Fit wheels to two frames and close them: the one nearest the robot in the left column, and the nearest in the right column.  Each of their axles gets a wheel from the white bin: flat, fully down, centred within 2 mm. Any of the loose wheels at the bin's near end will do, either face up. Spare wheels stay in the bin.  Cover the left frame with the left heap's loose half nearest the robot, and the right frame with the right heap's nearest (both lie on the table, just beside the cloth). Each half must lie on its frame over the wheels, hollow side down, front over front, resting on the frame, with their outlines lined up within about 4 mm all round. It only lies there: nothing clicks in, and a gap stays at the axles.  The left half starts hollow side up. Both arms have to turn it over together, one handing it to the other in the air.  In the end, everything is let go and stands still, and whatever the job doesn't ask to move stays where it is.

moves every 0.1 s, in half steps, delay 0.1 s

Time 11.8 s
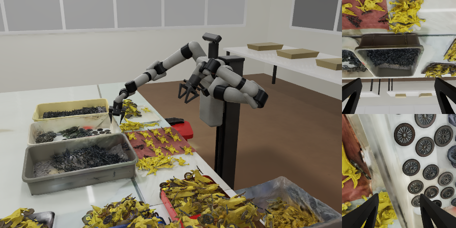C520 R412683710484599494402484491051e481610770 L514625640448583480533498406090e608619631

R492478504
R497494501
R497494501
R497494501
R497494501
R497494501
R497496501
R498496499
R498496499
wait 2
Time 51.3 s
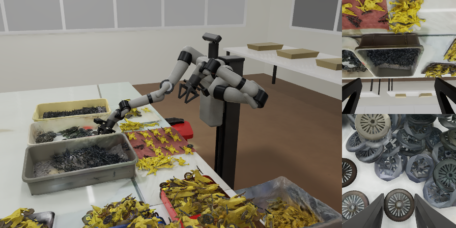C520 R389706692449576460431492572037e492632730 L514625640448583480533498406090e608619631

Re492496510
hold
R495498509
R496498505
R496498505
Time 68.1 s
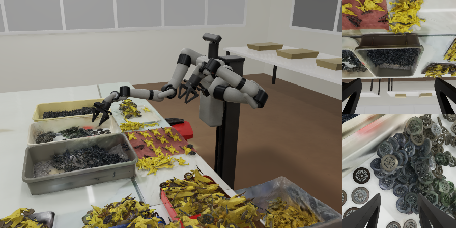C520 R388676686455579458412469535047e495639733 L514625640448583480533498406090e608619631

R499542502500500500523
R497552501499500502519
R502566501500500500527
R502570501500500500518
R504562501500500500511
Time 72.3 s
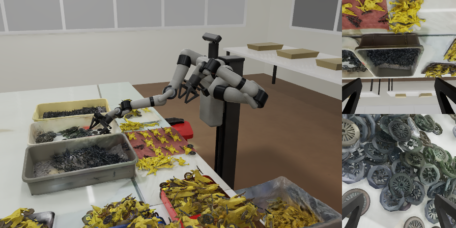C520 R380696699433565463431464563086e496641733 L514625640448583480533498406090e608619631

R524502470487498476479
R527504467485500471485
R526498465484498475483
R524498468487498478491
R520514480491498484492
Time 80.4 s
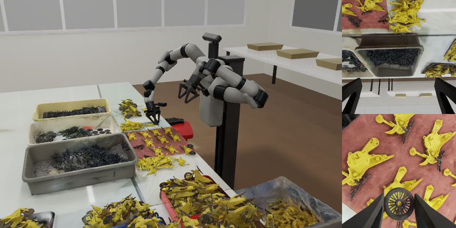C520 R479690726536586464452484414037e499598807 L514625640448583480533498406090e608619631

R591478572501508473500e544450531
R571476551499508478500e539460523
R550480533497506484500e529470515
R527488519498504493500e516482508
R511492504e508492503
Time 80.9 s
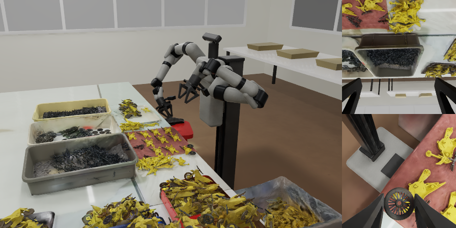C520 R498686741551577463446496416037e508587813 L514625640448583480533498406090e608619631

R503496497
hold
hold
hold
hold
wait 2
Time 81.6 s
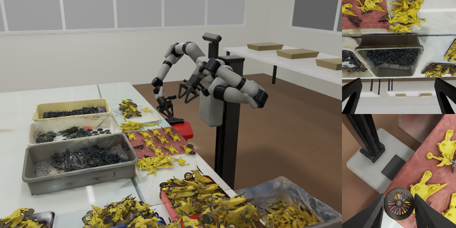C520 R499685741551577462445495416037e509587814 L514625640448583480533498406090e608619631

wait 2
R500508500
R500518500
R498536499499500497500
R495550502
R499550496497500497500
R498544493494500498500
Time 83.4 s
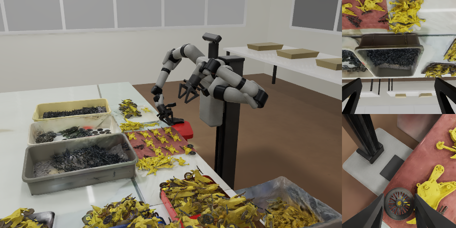C520 R499698742553575460444495417037e504597811 L514625640448583480533498406089e608619631

hold
R499506497498498499500
R499512497
R499514497497500501500
R501510496
R499506497
R499508497498500499500
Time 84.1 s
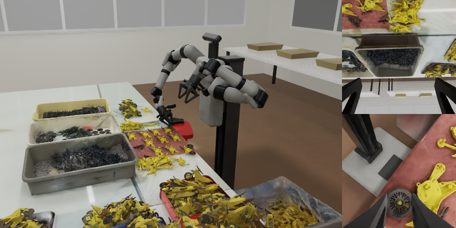C520 R499701741553575459445493417030e504599811 L514625640448583480533498406089e608619631

R500500500
R500500500
hold
hold
R500498500500500500515
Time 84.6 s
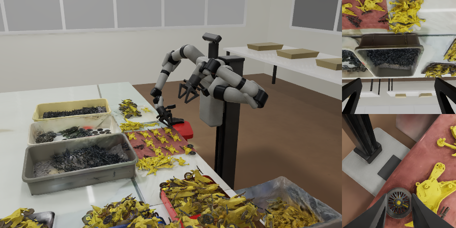C520 R499701741553574458445493417030e503599810 L514625640448583480533498406089e608619631

R500498500500500500515
R500498500500500500508
hold
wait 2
R500484500
R500468500
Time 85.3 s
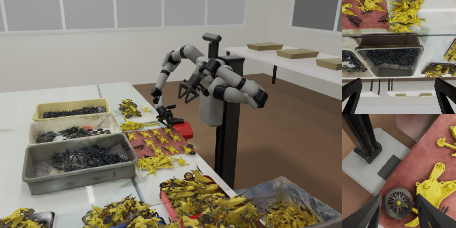C520 R499701741553574458445493417044e504599811 L514625640448583480533498406089e608619631

R497438497
R495426507
R480418503
R468418501
R467436498
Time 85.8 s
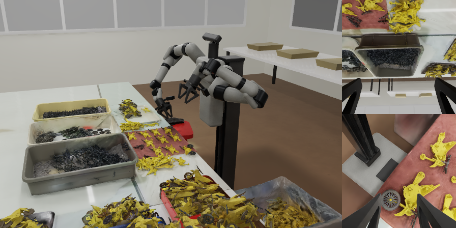C520 R496684739553573458445492417044e507589813 L514625640448583480533498406089e608619631

R465452496
R481476499
R497494503
R501500504
R501502504
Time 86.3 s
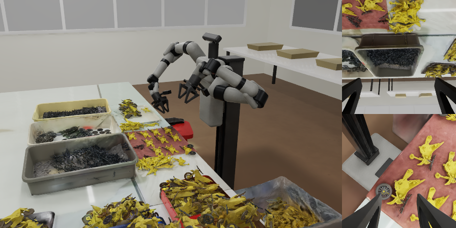C520 R491676738553574458445491417044e508585813 L514625640448583480533498406089e608619631

R502502505
R501500504
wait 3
R494504498501500503500e498502499
R476510489504498508500e489510494
R447518476505494517500e475522487
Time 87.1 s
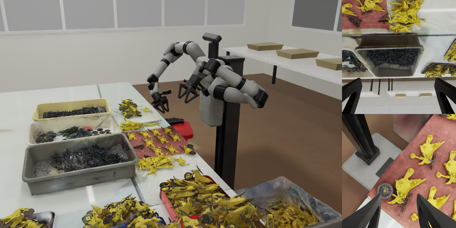C520 R490676739552575458445492417044e507586812 L514625640448583480533498406089e608619631

R421524458506492525500e461536477
R399526438505494532500e453548470
R377520417503498537500e448558462
R354508398499502542500e444568450
R342490380496510545500e445574440
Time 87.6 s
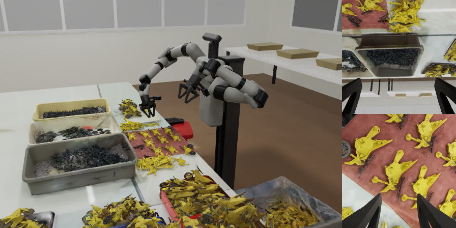C520 R463681726529589464450482415044e498595806 L514625640448583480533498406089e608619631

R330468370490518545500e449580430
R327446368484528545500e454584421
R327428379479538541500e463584416
R333416398473548533500e472582409
R339414428470556523500e481578401
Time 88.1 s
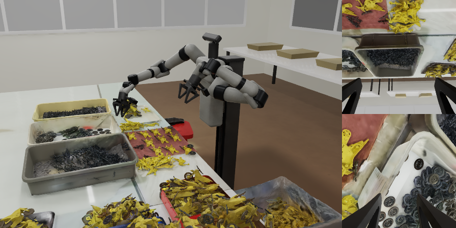C520 R416667699480587454443452433044e487614788 L514625640448583480533498406089e608619631

R356428462469562514500e490572400
R377452493468566505500e500566402
R401484519468566495500e507560405
R424516540469564485500e513552407
R450548550472562477500e517544413
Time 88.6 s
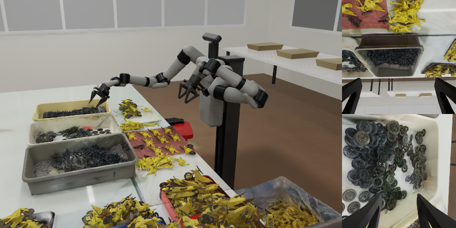C520 R380651699444571458425435489044e485630765 L514625640448583480533498406089e608619631

R476570547474556473500e519534420
R497584537476548472500e522528429
R512586530482540472500e520520439
R521578518487532476500e517514449
R521560506490522481500e514508462
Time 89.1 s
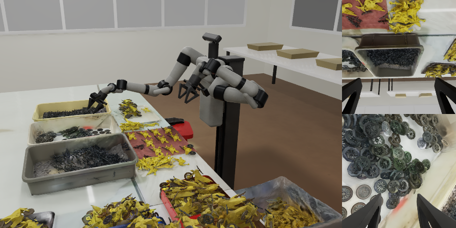C520 R374668714443577471419454537044e489637749 L514625640448583480533498406089e608619631

R515536499494512487500e507504475
R507514498498506495500e504500489
R504504495
R502500494
R499500496
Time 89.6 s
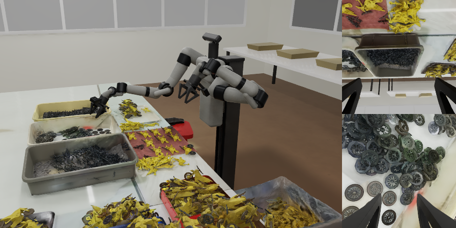C520 R377675715447580473419462545044e490638744 L514625640448583480533498406089e608619631

R501500496
R500500494
R501502496
hold
hold
hold
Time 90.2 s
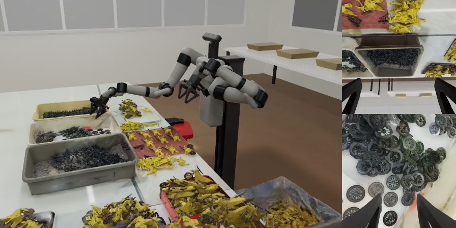C520 R377675714447580473419462545044e491638744 L514625640448583480533498406089e608619631

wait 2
R500510500500500500510
R500522500500500500510
R500542500500500500524
R500558500500500500519
R504570501498500499527
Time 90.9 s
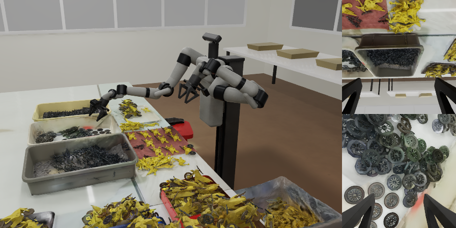C520 R377680715446580474420462546065e491638744 L514625640448583480533498406089e608619631

R504572499498498499518
R506564502500500500511
R506552500
R501530496
R501518498
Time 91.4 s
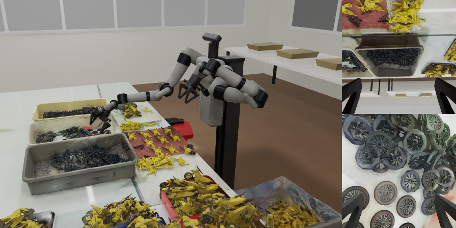C520 R379697716447581474419462546088e490638743 L514625640448583480533498406089e608619631

R498504499
R496496499
R496496499
R496496499
R496496499
hold
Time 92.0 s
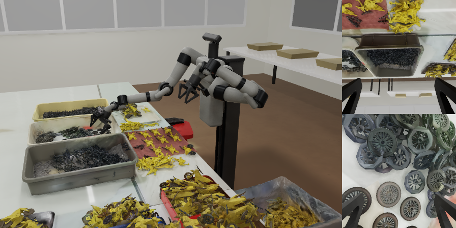C520 R379699715447581473420462546088e490637743 L514625640448583480533498406089e608619631

hold
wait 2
R501508498
R502516494
R507520494
R507516494498498499500
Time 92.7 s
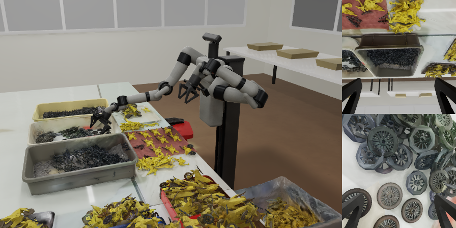C520 R379700715447580473420462546088e489636743 L514625640448583480533498406089e608619631

R509520499
R511524504
R512524507
R512524507
R513522500
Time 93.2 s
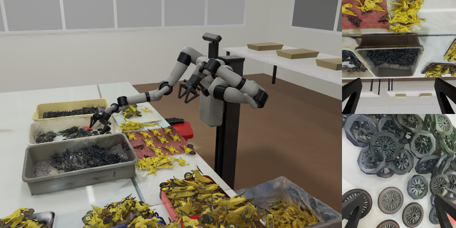C520 R378700714445579472420461545088e489636743 L514625640448583480533498406089e608619631

R514522497499504497500
R516522487494506500500
R517522476491508501500
R519522466489510502500
R520522458488510504500
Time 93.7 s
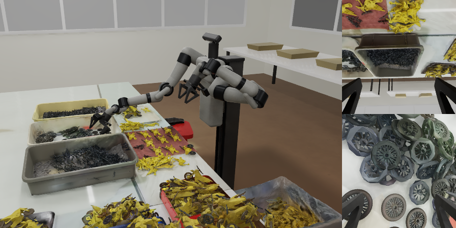C520 R378700710441575470424460550088e491637741 L514625640448583480533498406089e608619631

R521524461488510504500
R519522464489508502500
R518524475492508499500
R518522481494506500500
R511506487
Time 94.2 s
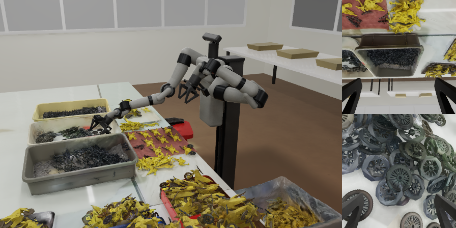C520 R380700702433568469431460560088e493639736 L514625640448583480533498406089e608619631

R507492494
R500478500500500494500
R496466494498500495500
R500474489494504493492
R507486486493506489492
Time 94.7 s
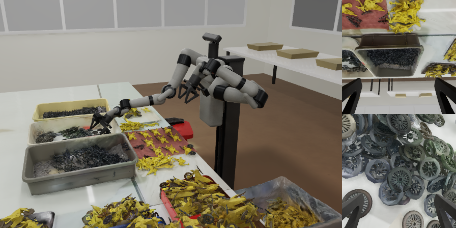C520 R380697701435569469431464563087e495640735 L514625640448583480533498406089e608619631

R518500485487510483484
R519500490484514479489
R519500488483514477483
R521498482483514477489
R520498482485512482487
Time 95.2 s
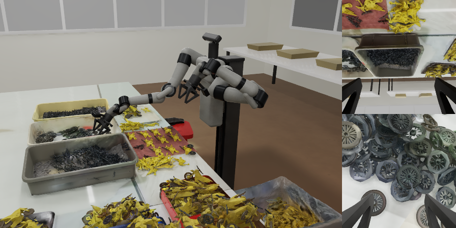C520 R384697699443575468435482574060e494637731 L514625640448583480533498406089e608619631

R519502483487508483493
R516516491490506488494
R512524496494504493500
R510530497
R508530501
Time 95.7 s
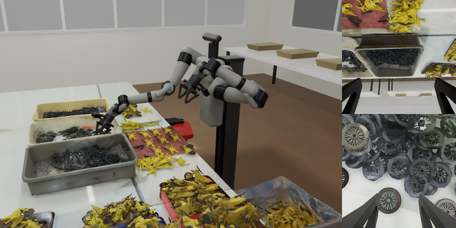C520 R388700696449578465439496579049e493633729 L514625640448583480533498406089e608619631

R501512504
R495502507
R497500508
R497500509
R499500508
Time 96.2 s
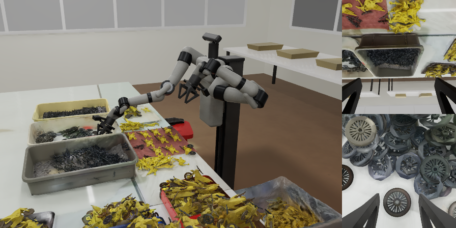C520 R389702694449578463439497579049e493632729 L514625640448583480533498406089e608619631

R500502506
R501502504
hold
hold
R501494498
R498484493
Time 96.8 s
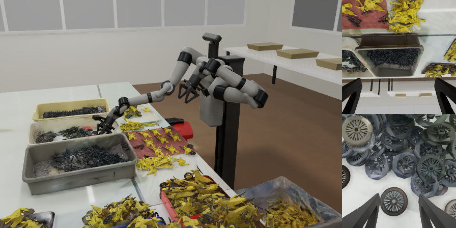C520 R388702695449578464439497579049e493633729 L514625640448583480533498406089e608619631

R496476488
R497476484
R498492487
R505512487
R505520493
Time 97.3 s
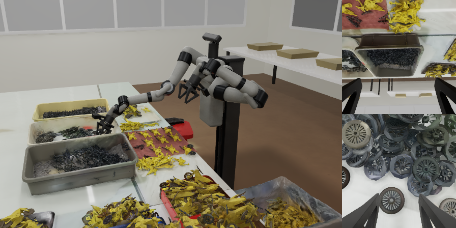C520 R388700695449578465439496579049e493633729 L514625640448583480533498406089e608619631

R503518499
R499506502e500508506
R493496506e503510503
R495496507
R496498505
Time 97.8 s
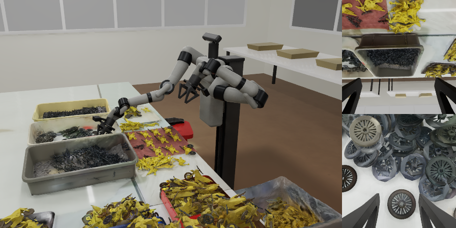C520 R389703693450578463438497579049e492632730 L514625640448583480533498406089e608619631

hold
hold
hold
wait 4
R502506501497494501500
R502510501497490503500
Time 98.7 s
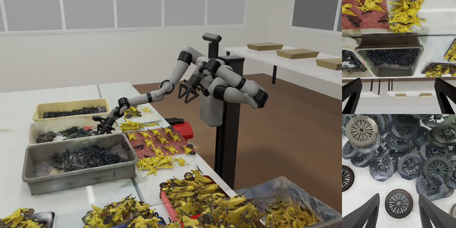C520 R389703693449578463439497579049e492632730 L514625640448583480533498406089e608619631

R503514503499490502500
R504514501
R501510496
R501506496
R498500499499500502482
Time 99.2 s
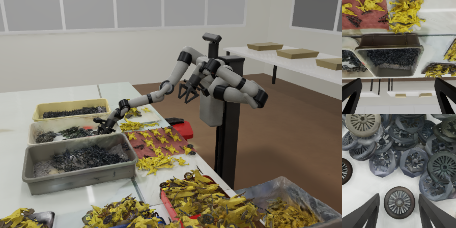C520 R390706694450577461435497576049e492633732 L514625640448583480533498406089e608619631

R499500502500500500482
R500500500500500500492
R500500500500500500495
R500500500500500500495
R499500502500500500495
R500500500500500500505
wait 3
R498494499
R496488499
R495472496
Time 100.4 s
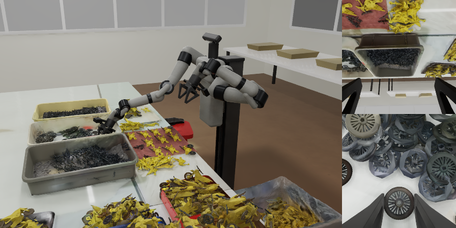C520 R389705694450577461435496576036e492633732 L514625640448583480533498406089e608619631

R496464492
R500450487
R503434475
R501424481
R503420486
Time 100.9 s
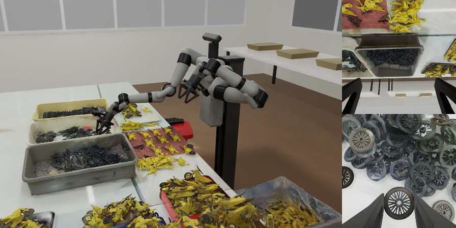C520 R387693696449577462436495577036e495637730 L514625640448583480533498406089e608619631

R505434487
R505448487
R504474489
R502486490
R503498491
